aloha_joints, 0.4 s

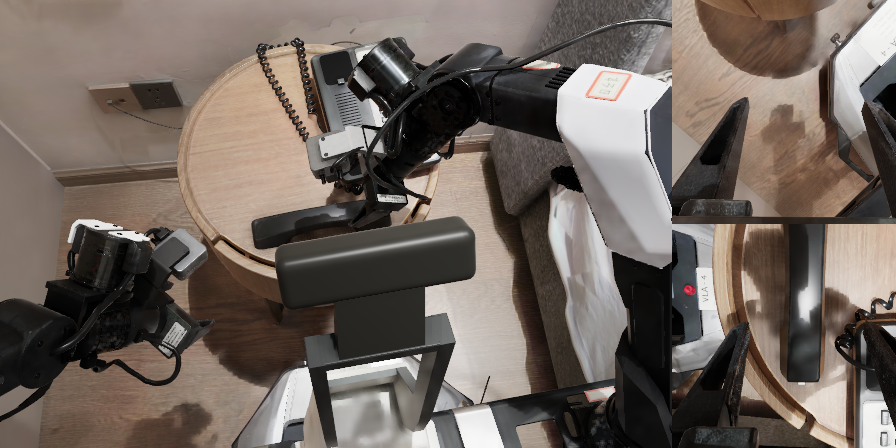R joints 38 114 -99 46 16 -52, 322 -36 672, 0 48 -88, 100 0 0, 71. L joints -32 77 -36 13 -2 19, 218 195 643, 28 -32 -90, -76 -65 0, 71. Camera 30 36 1307, 37 -6 -93, -17 -98 0
[-0.557, 1.343, -0.625, 0.232, -0.030, 0.327, 0.70, 0.656, 1.990, -1.724, 0.805, 0.271, -0.900, 0.70]

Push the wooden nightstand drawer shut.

[-0.557, 1.343, -0.625, 0.232, -0.030, 0.327, 0.71, 0.634, 1.963, -1.755, 0.861, 0.281, -0.920, 0.71]
